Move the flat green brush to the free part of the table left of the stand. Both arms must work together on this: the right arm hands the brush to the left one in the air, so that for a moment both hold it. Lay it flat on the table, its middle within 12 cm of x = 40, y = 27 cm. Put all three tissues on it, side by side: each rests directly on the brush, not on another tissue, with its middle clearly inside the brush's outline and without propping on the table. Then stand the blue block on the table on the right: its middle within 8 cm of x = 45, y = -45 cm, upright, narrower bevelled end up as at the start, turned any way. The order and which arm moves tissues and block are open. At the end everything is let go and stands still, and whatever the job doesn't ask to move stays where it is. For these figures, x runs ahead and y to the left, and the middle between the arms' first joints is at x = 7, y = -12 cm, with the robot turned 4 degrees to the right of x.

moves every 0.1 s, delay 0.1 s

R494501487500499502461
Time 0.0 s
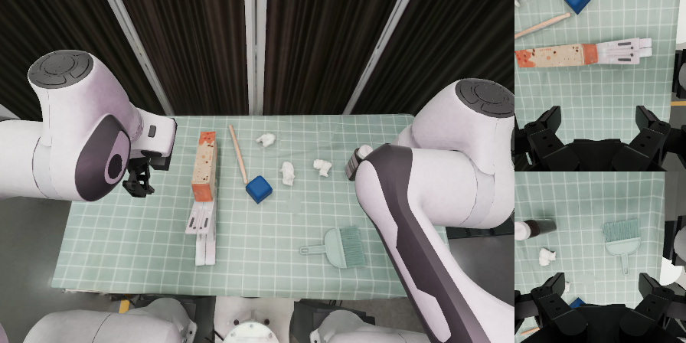C568 R568654297499600498490498400085e560570179 L445650311499600502491502400085e434569191

R487502475500499505461
R480516461501498510465
R478530457502497513474
R484550473502496517484
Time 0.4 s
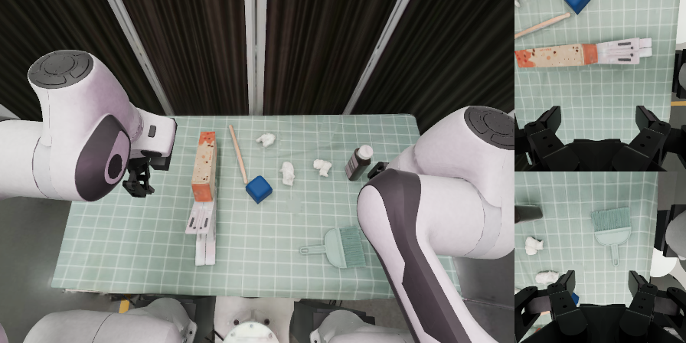C568 R561660284486599498493497400052e562574172 L445650311499600502491502400085e434569191

R490558492502496518494
R500564509501496520500
R504565514500496520500
R503564506501496519500
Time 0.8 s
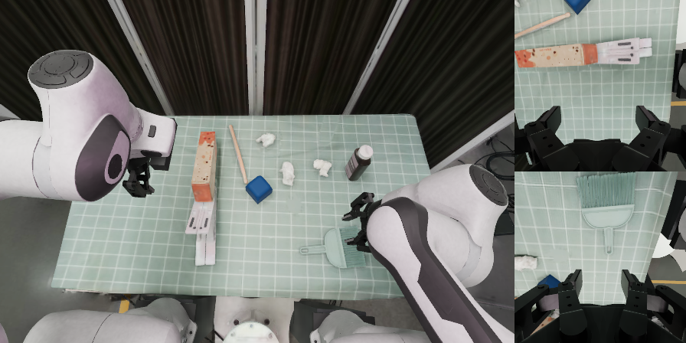C568 R559686283460591499500499400046e570571181 L445650311499600502491502400085e434569191

R498564494500496517500
R491559484501497513500
R490556481501498510500
R493543490500499505500
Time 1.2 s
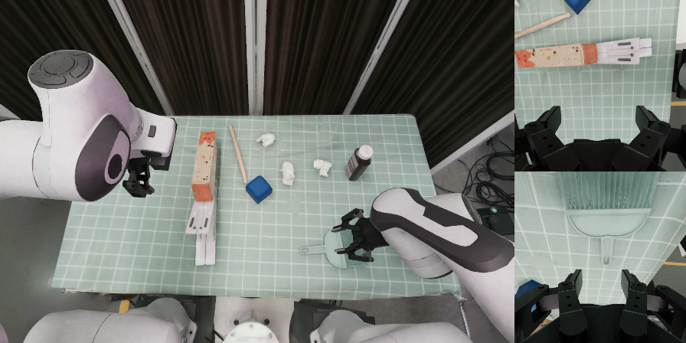C568 R556713276442581497505499400046e575563217 L445650311499600502491502400085e434569191

R499532500
R501513507
R500503502
R501498500
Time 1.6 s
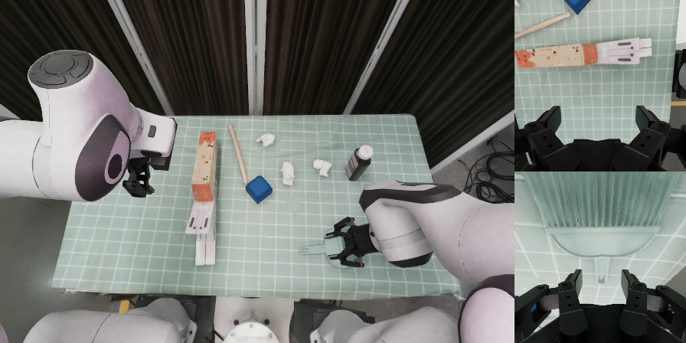C568 R556719277441581496505499400046e570562233 L445650311499600502491502400085e434569191

hold
hold
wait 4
R498502499
R496505499
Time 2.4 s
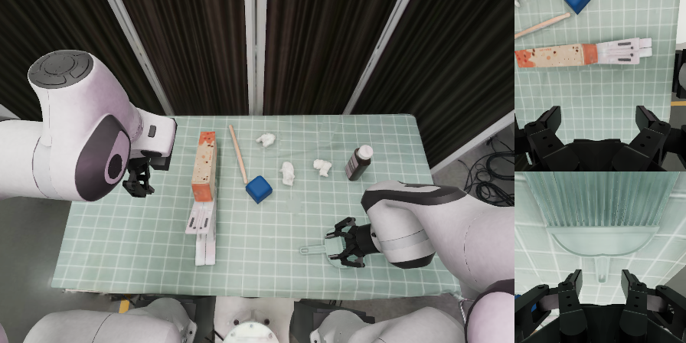C568 R556718277441581497505500400046e570562234 L445650311499600502491502400085e434569191

R495507500
R495507501
R495505501
R496503500
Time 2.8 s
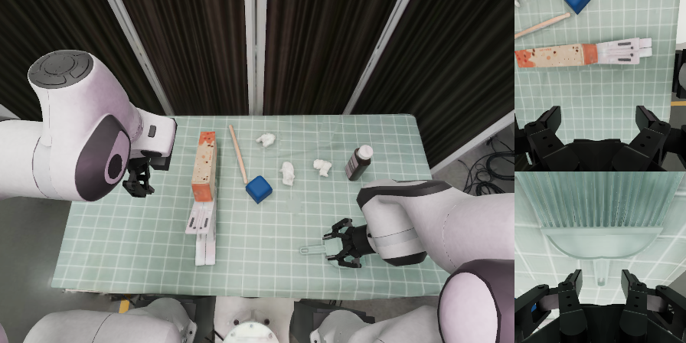C568 R554721276441581496505499400046e567563238 L445650311499600502491502400085e434569191

R497504500
R496505500
R495507500
R495506500
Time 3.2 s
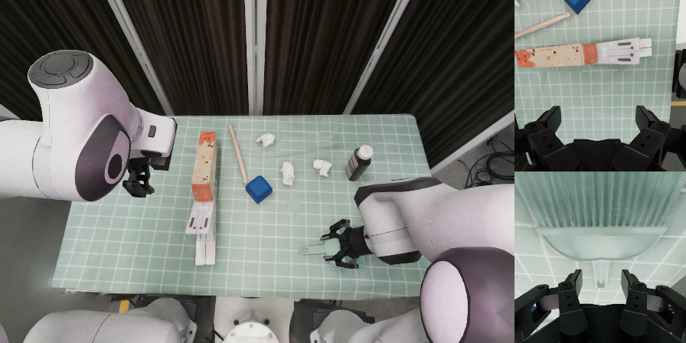C568 R553723276441581496505499400046e563564242 L445650311499600502491502400085e434569191

R496506501
R496506501
R495506500
R495506500
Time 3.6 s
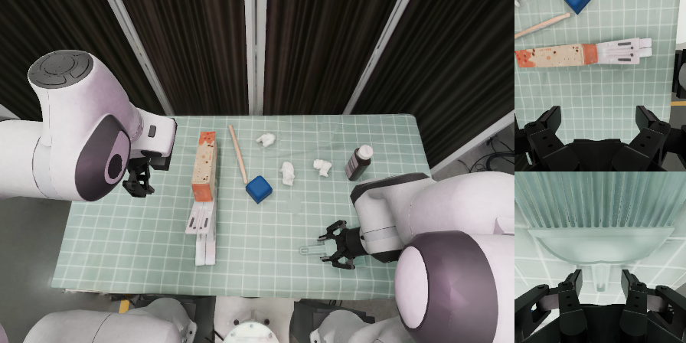C568 R551726276441581496505499400046e560566246 L445650311499600502491502400085e434569191

R495505501
R498503501
hold
R500500500500500500500
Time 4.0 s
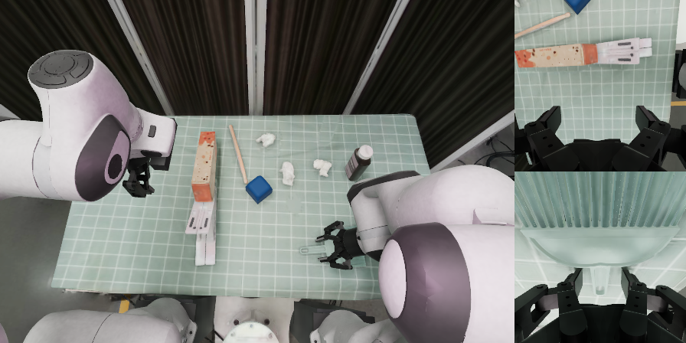C568 R550726276442581496505499400046e558566248 L445650311499600502491502400085e434569191

R500500500
hold
hold
hold
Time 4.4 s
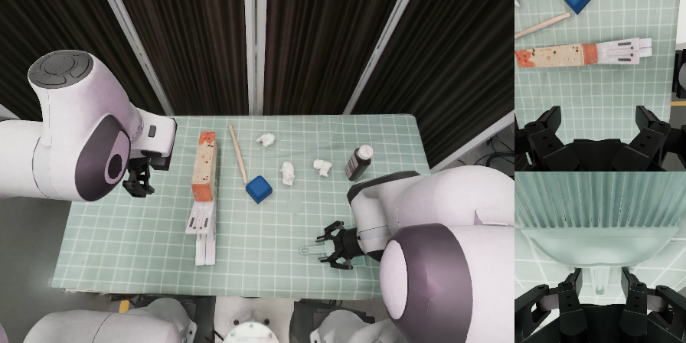C568 R550727276442581496506499400046e558566248 L445650311499600502491502400085e434569191

hold
R500499501500500500460 L500500500500500500463
R501499501500500500460 L500500500500500500463
R502499501500500500460 L500500500500500500467
R502499501500500500467 L500500500500500500477
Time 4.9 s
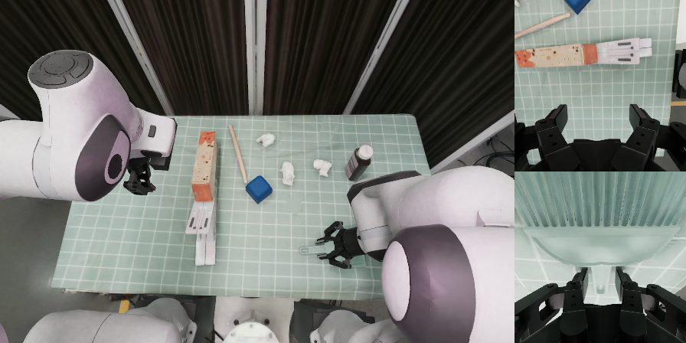C568 R551726276442581496506499400023e558566247 L445650311499600502491502400062e434569191

R502499500500500500476 L500500500500500500487
R501499501500500500479
R495487504500500500479
R488476506500500500479
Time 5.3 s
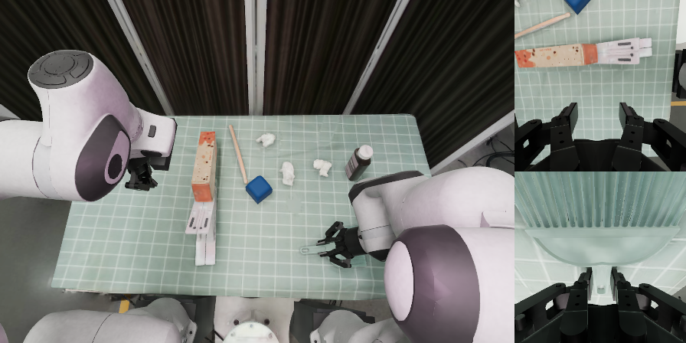C568 R551725277442581495506498400021e563565242 L445650311499600502491502400049e434569191

R481459519
R480452526
R474449526500502499490
R468450518
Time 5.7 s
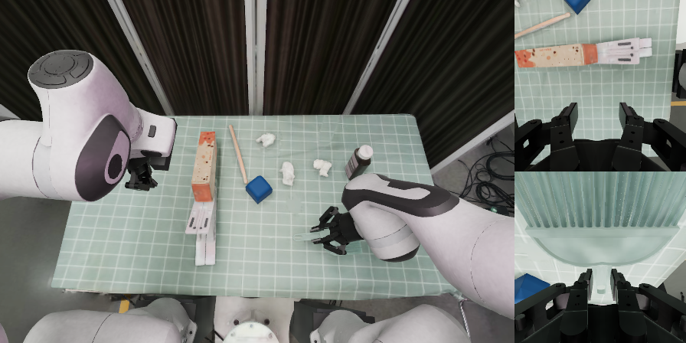C568 R542706287441581497504500400021e576562220 L445650311499600502491502400049e434569191

R459456508499502499490
R455458507
R451465507499502500490 L511509497500499496500
R449469508499503500490 L522518494499499491500
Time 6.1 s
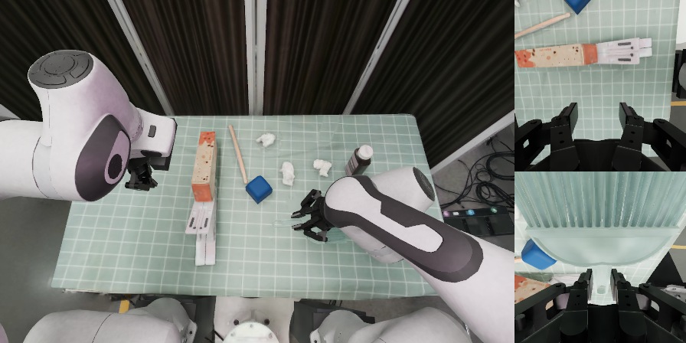C568 R523688290441581498502499400021e581563205 L446651311501600502492502400049e433569191

R446477515 L533528491499498484500
R444482521500502500490 L535530491498497479500
R447491524 L535530492499497477500
R450496523500501499490 L536530493499498478500
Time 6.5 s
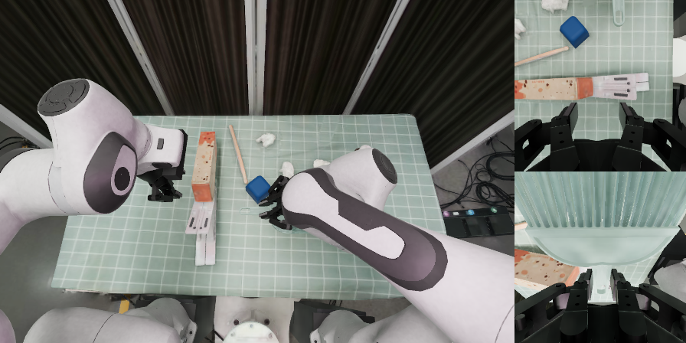C568 R501680298441581500499499400021e577562210 L460663306528596499496500400049e429568193

R463499517 L537531495500498482500
R473499512 L536532496499498485500
R489501506 L530528499500499493500
R496500502 L524523500
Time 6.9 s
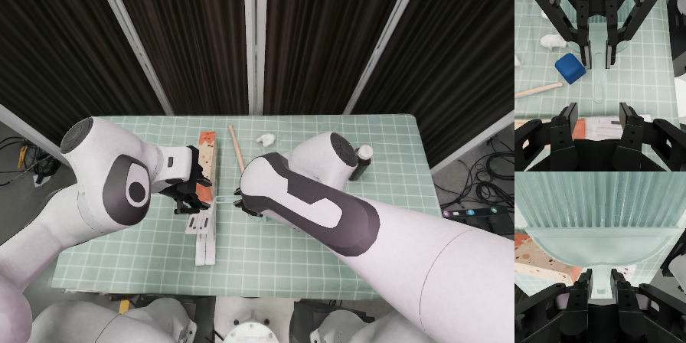C568 R490679303442581500498499400021e568561219 L474676304547588498498499400049e424566200

L518515502
L514512501
L506507501
L502502501
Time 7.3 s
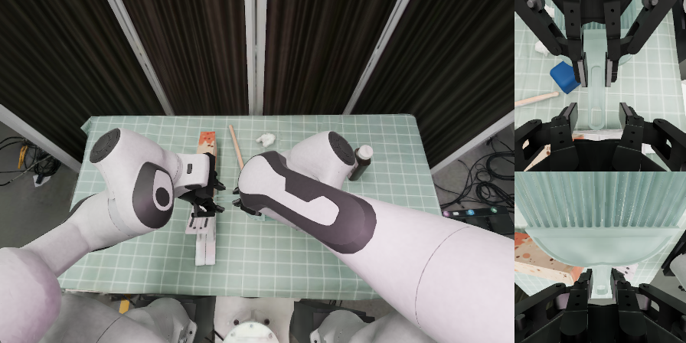C568 R490679303442581500498499400021e568561220 L480681304546589499498499400049e424564207

hold
hold
hold
hold
L500500500500500499460
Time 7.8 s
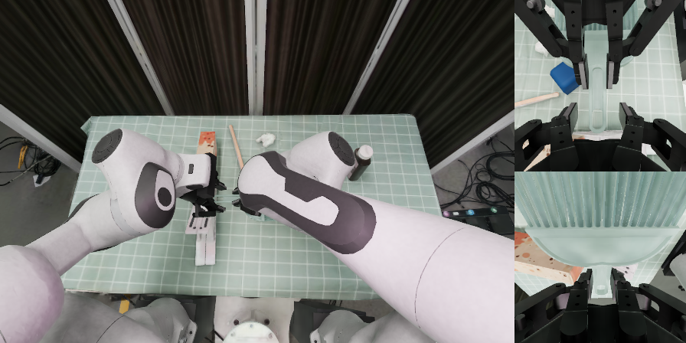C568 R489679303442581500498499400021e568561220 L480680304546589499498500400049e424564207

L500500501500500499460
L500500501500500500460
L500501501500500500466
L500501501500500500475
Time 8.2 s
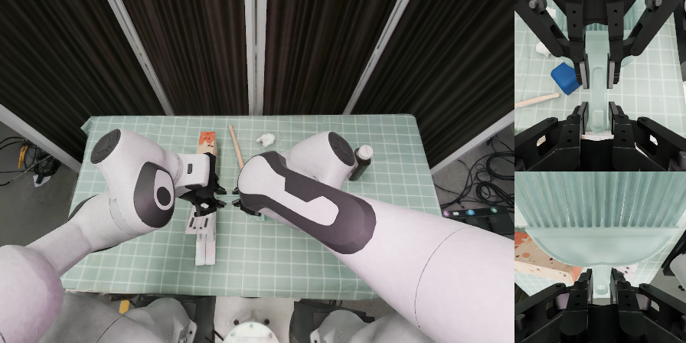C568 R490679303442581500498499400021e568561220 L480680304547588499498500400020e424564207

L500501501500500500480
L500501501500500500480
L500501501500500500480
R500500500500500500540
R500499500500500500540
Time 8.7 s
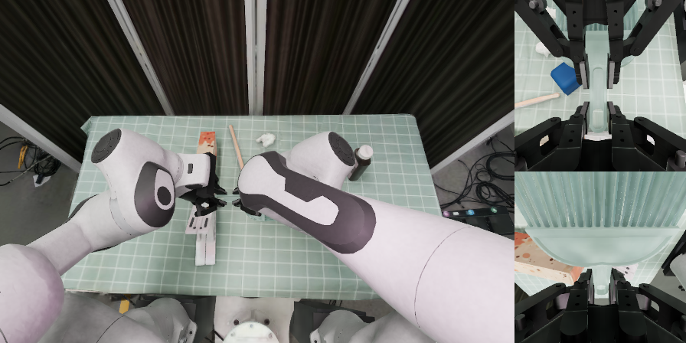C568 R490680303442581500498499400021e568561220 L480681305547588499498500400020e425564208

R500499500500500500540
R500499500500501500540
R507491500500501500540 L501498499
R513483499500500500532
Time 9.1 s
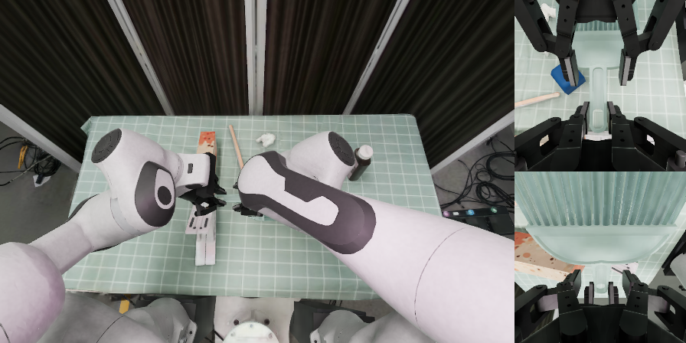C568 R490679304442581501497499400057e569561218 L480681305547588499498500400020e425564208

R522481499500500500523 L486499500
R526487499499500500515 L472500500
R527497507500500500505 L451500502
R526502515 L442499501
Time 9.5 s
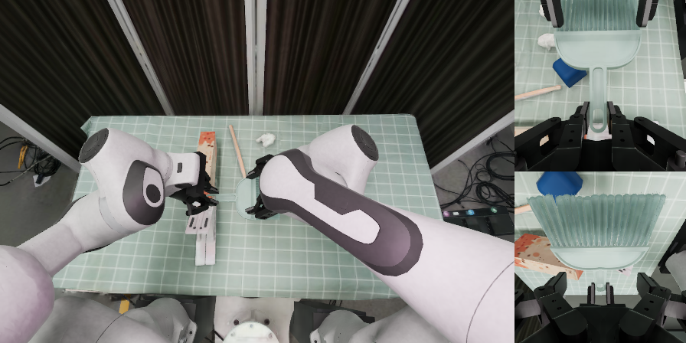C568 R500673304441581501497499400081e574561213 L470681306547588500499500400020e425564206

R533512525500500497500 L435499502
R540520529499500493500 L435499502e509498501
R545529533499502485500 L435499503e508496509
R543532532499503479500 L435501503
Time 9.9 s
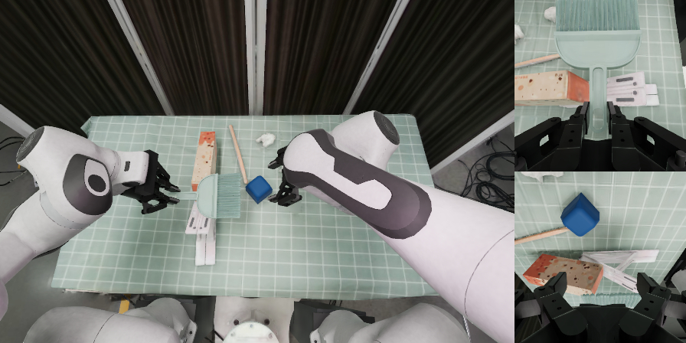C568 R516680315449586501496499400081e569561220 L443680307547588500499500400020e426564205

R540536530499504473500 L435501503
R540536529499505471500 L436501502
R542537529498506469500 L436508502
R541538529497506469500 L437515503
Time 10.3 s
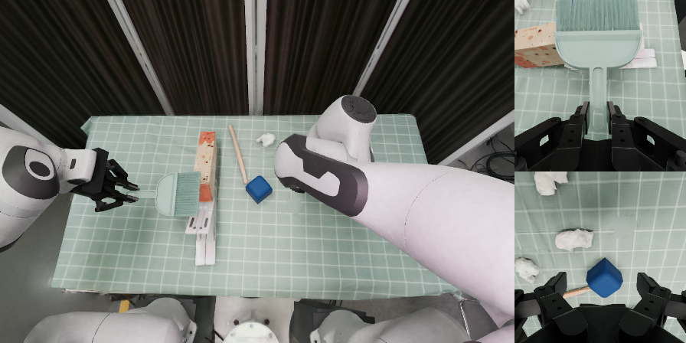C568 R534696327488599501488500401081e559563236 L416682308547588500499501400020e426562216

R540539531497505471500 L444530503
R540539531497504473500 L450538504
R538535529498504480500 L463551504
R534531526499503485500 L471557504
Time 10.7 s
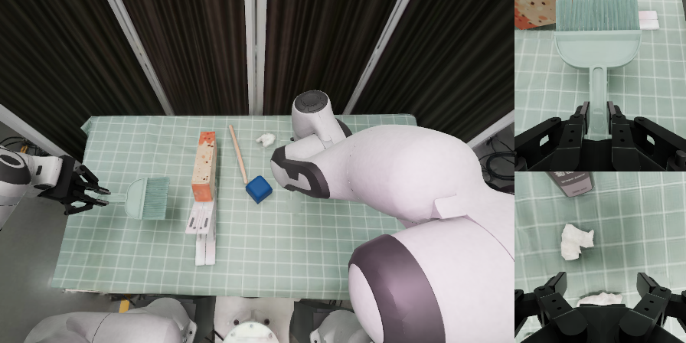C568 R551712338525597496482500402081e549571254 L394697309547588499499500400020e424564240

R524523519499501493500 L485559503
R518517514 L492557503
R508507508 L498543503
R503502503 L498533502
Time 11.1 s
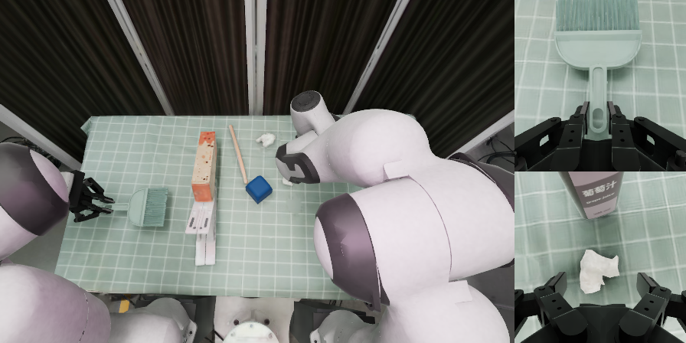C568 R559720344530595494481500402081e545577264 L390722309547588498498499400020e425572267

R498499501 L499517503
R498499500 L499511502
L500505501
hold
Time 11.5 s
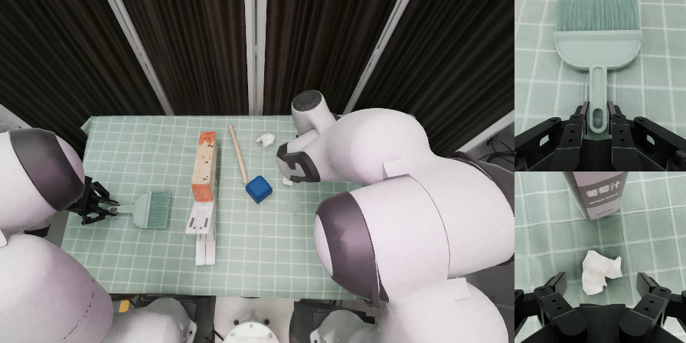C568 R558720344530595494481500402081e546577264 L390725310547588499498500400020e424576273

hold
hold
hold
hold
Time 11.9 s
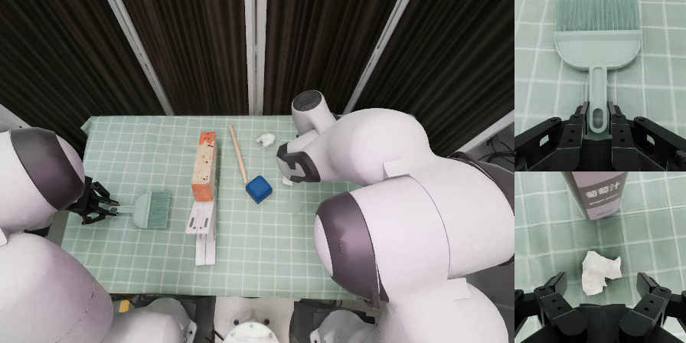C568 R558719344530595494481500402081e546577264 L390725310547588499498500400020e424576273

R501503500 L500500500500500500532
R501506500 L500501500500500500532
R502509501 L500501500500500500532
R502509501 L500501500500500500522
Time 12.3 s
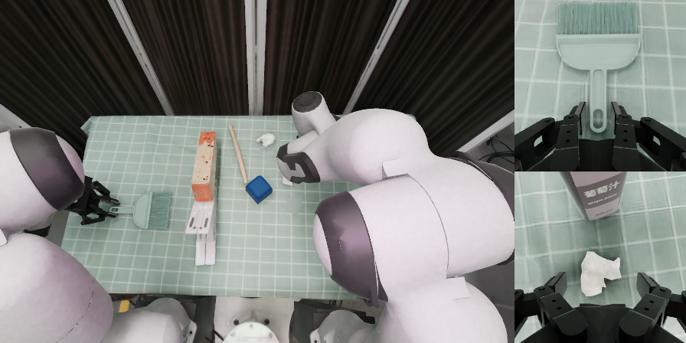C568 R559721343530595494481500402081e545578265 L390726310547588499498500400039e424576273

R502508501 L500501500500500500513
R501507501
R501508501
R501509501
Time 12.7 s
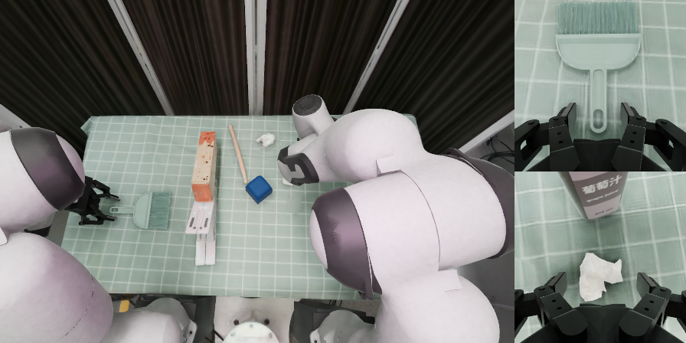C568 R559724343531595494481500402081e545579267 L390726310547588499498500400052e424576274

R501509502
R501508502 L500501500
R500505502
R500502501
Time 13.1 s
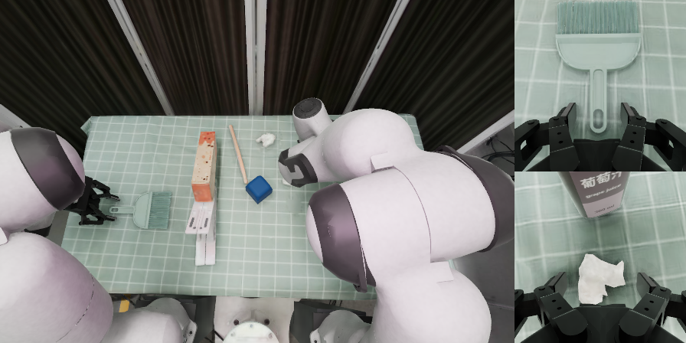C568 R560726343531595494481500402081e544581268 L390726310547588499498500400052e424576274

hold
hold
hold
R499501501500500500460 L494489499500498500533
R499502501500500500460 L489478499500496500533
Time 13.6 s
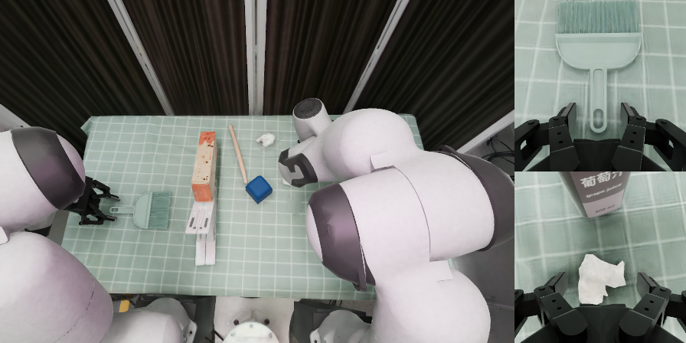C568 R560726343531595494481500402077e544581268 L390725310547588500500500400056e423575271

R500502500500500500460 L481462493500493499530
R500502500500500500460 L478455487499491499520
R500501501501500500460 L475455475499488499511
R499501500500500500460 L477457469499486498500
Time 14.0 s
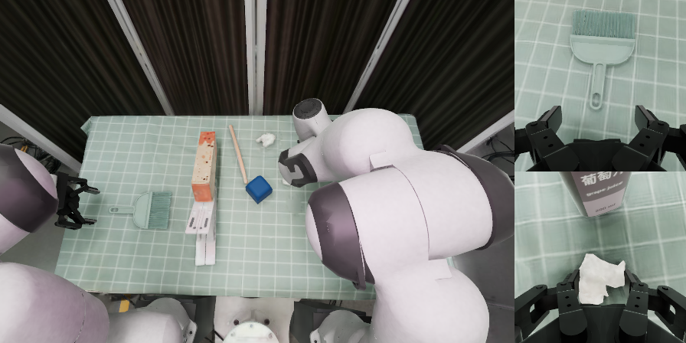C568 R560727344530595495481501402042e544581268 L380709306547588506514500401085e422568257

R493489497500500500460 L479462460500485498500
R487477495500500500460 L479464457500486498500
R477458491500496500460 L482469460500489499500
R474449489500493500490 L484472464499491499500
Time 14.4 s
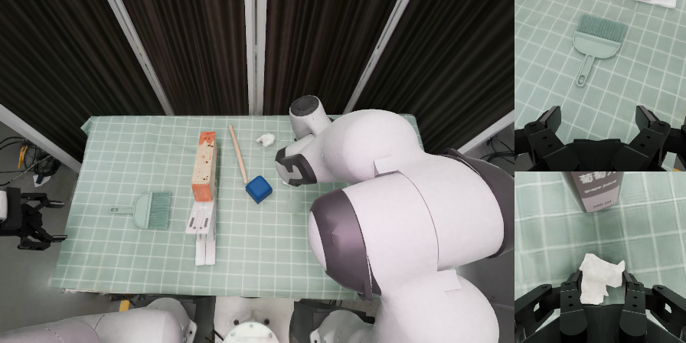C568 R554718343530595495483501401042e545576262 L370694290547587517534501406085e420563234

R470448486500489500490 L489480475499494499500
R467450486500487499490 L494485482
R461455484500484499490 L498494491
R457457483500482499490 L500498498
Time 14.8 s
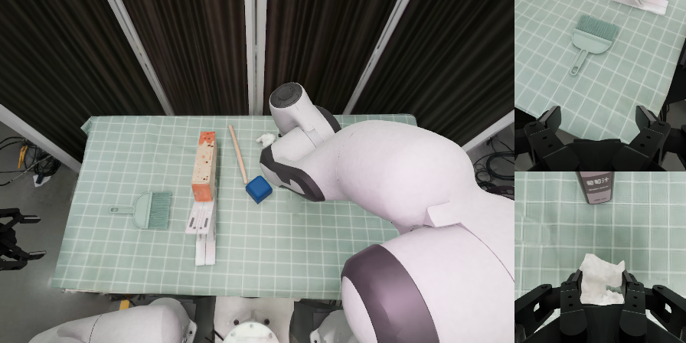C568 R539697338531595502503501400042e550567247 L366687282546587520539500408085e421562221

R454465481500481500490
R452470481500480500490
R448479481500479500490
R445483480500478499490
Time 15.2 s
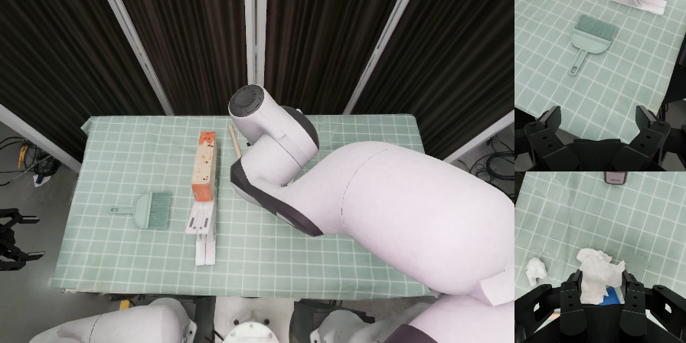C568 R518684330528595511533501406042e552563236 L366687282546587519539500408085e421562221

R444490480500477499490
R443494480500477500490
R444498481500477500490
R443500482500477500490
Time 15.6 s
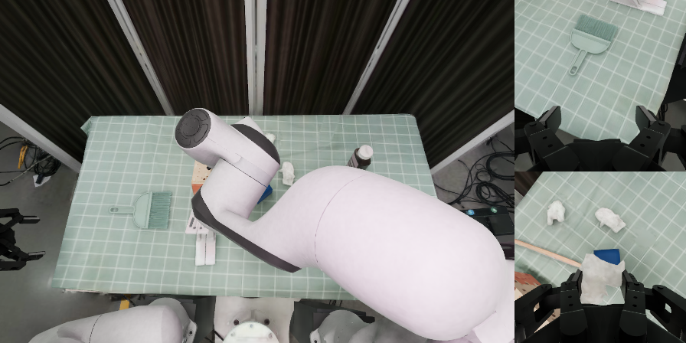C568 R493681322523595520564501423042e548563233 L366687282546586519539500408085e421562221

R442501482500477500490
R441501482500476500490
R442500482500477499490
R441501482500478500490
